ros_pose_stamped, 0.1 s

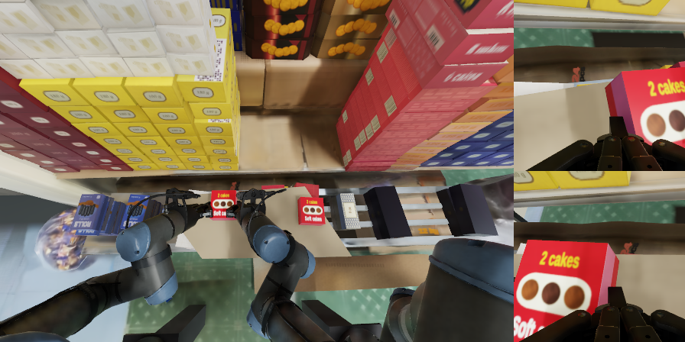R 460 48 564, 51 30 -81, 15 -95 -26, 0. L 461 159 563, 46 -37 -81, -19 -93 32, 0. Camera 293 1 1294, 38 -3 -93, -3 -100 2
right_pose: {position: {x: 0.4604, y: 0.0479, z: 0.5641}, orientation: {x: -0.950, y: -0.038, z: -0.272, w: 0.149}}
right_gripper: {position: 0.0000}
left_pose: {position: {x: 0.4605, y: 0.1586, z: 0.5625}, orientation: {x: 0.949, y: -0.049, z: 0.253, w: 0.183}}
left_gripper: {position: 0.0000}

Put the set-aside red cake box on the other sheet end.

right_pose: {position: {x: 0.4562, y: 0.0665, z: 0.5625}, orientation: {x: -0.949, y: -0.041, z: -0.272, w: 0.153}}
right_gripper: {position: 0.0004}
left_pose: {position: {x: 0.4561, y: 0.1714, z: 0.5605}, orientation: {x: 0.948, y: -0.051, z: 0.252, w: 0.188}}
